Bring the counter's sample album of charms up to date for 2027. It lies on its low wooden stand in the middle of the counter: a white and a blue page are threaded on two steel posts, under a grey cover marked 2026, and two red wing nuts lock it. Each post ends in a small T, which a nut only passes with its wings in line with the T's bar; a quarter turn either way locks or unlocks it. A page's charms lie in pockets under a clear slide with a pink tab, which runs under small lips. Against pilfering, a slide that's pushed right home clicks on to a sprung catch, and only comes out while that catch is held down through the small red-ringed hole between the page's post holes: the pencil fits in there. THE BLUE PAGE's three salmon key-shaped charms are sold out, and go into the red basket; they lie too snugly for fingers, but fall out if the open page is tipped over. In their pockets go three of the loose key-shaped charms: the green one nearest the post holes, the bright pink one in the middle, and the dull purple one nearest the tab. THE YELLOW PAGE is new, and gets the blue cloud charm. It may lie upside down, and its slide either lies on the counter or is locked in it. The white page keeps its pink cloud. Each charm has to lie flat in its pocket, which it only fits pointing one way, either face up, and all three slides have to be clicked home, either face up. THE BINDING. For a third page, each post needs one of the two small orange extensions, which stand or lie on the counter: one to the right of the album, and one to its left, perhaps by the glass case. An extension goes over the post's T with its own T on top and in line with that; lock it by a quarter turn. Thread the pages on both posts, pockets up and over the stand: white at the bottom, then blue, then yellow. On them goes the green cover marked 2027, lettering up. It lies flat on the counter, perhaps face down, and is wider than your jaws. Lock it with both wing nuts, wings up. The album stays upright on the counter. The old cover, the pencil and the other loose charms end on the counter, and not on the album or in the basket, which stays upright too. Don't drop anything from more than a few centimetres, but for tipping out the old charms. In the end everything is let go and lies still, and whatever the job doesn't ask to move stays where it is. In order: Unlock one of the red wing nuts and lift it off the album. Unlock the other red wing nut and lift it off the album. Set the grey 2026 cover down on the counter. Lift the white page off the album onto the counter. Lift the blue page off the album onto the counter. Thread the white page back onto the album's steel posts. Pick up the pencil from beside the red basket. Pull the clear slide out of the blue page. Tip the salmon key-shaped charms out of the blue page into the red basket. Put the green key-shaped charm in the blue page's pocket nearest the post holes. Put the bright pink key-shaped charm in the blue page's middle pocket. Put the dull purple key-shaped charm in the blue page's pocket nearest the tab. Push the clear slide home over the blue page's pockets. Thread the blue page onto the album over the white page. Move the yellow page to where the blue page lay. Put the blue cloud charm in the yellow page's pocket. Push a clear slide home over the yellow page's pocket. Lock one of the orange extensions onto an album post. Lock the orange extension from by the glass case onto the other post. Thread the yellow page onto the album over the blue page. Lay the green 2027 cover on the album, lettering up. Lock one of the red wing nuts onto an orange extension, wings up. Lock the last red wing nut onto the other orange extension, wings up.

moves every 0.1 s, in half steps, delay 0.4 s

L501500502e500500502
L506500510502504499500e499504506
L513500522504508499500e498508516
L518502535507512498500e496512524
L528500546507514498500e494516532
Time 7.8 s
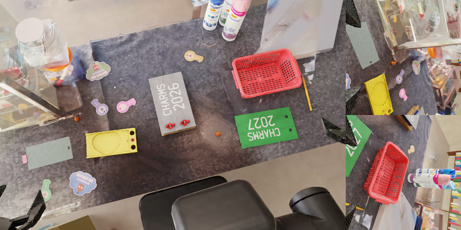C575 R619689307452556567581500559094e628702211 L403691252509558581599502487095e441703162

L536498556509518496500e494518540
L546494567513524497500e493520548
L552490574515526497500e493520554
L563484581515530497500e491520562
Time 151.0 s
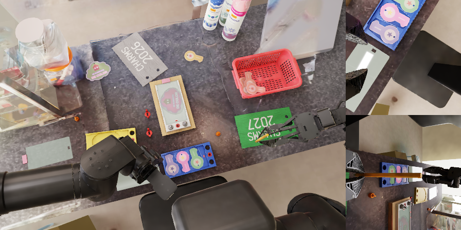C575 R574711284415548479476500597006e654667216 L485721260513599490436501423045e407628227

L430510485499434479500
L435514486499440479500
L449518490499454485500
L461518493500468492500
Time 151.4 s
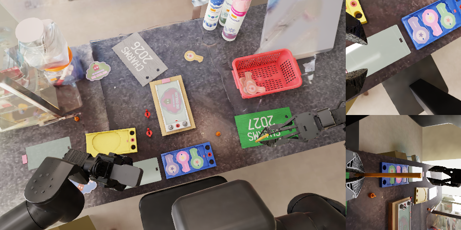C575 R574711284415548479476500597006e654667216 L467722256530595495482500402045e399645194

L481510495501484496500
L494504499
hold
hold
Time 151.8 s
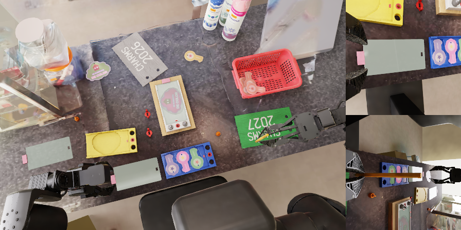C575 R574711284415548479476500597006e654667216 L455725254540591508520500402045e407662168

hold
L500516498
L500532498
L501536494
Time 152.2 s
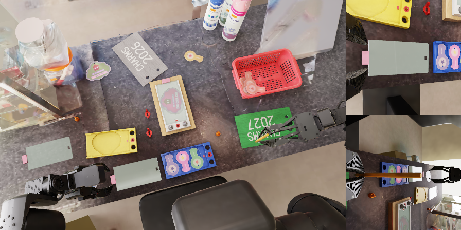C575 R574711284415548479476500597006e654667216 L453726254541591510524500403045e409664165

L501530494
L501526496
L501524496
L499514498
L499504498
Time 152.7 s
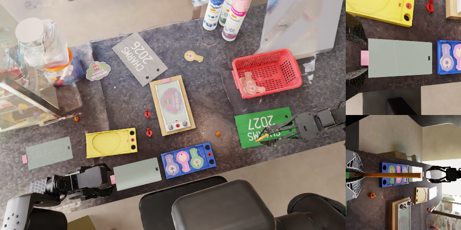C575 R574711284415548479476500597006e654667216 L453731254541591511524501403045e409664164

hold
hold
L500502498498502500470
L500502498498502500470
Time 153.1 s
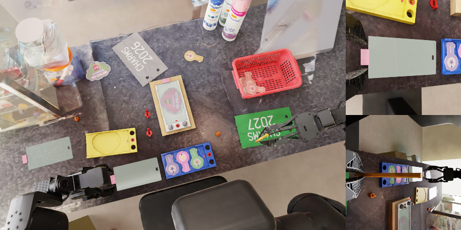C575 R574711284415548479476500597006e654667216 L453734253541591511524501403045e409663164

L500500500498500500478
L502500499500500500486
L500500498500500500486
L500500498500500498486
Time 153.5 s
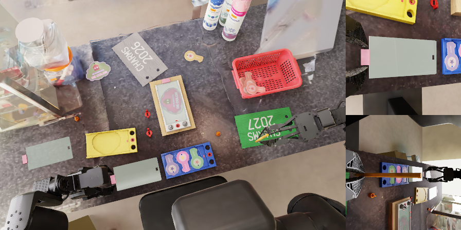C575 R574711284415548479476500597006e654667216 L453734253541591510524500403034e409663165

hold
hold
hold
hold
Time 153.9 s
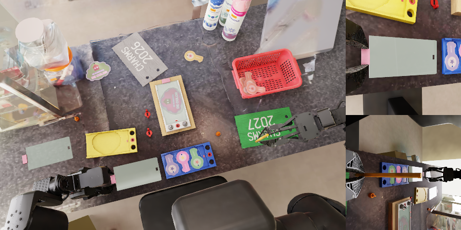C575 R574711284415548479476500597006e654667216 L453734253541591510524500403030e409663165

R475504494501502494495 L502492500
R451510488503504488495 L504484501
R419514476505500487495 L510486502
R398520471505496487495 L516492504502498500490
R388520462500492498495 L512496503
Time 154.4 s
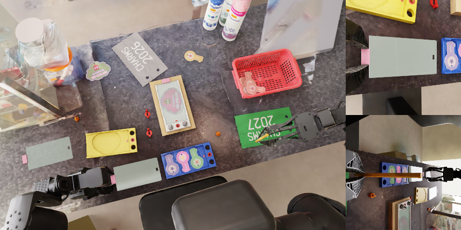C575 R573711284415549480477500597006e654667216 L453734253541590510524500403030e409663164

R388518462498490508495 L508498500
R409518468493492511495e500500570
R430516473493494513495e496502561
R461520491498498510495
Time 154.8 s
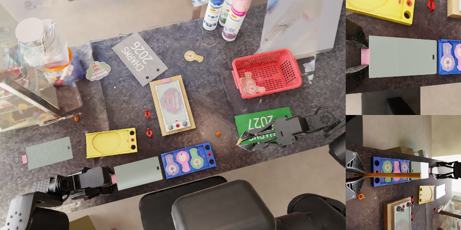C575 R556715281419556483479499598006e655665221 L455732253541591511525500403030e409663165

R489530495
R498520500
R500506500
hold
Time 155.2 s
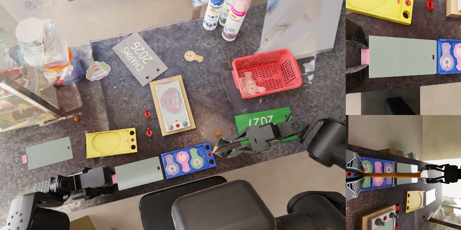C575 R538719275415549479476500597006e656664233 L455732253541590511525500403030e409663165

hold
hold
R500514500 L504500501
R498528500498500501495 L507502504498498500490
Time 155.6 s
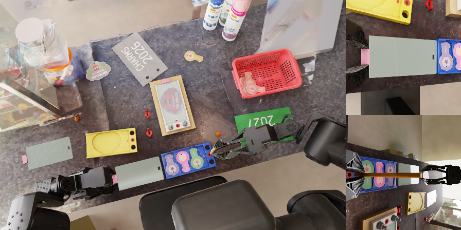C575 R538722275415548478475500597006e655663236 L455732253541590511525500403030e409663165

R500526500 L505502503
R501518502
R500514502
R500514500
R500514502
R500514502
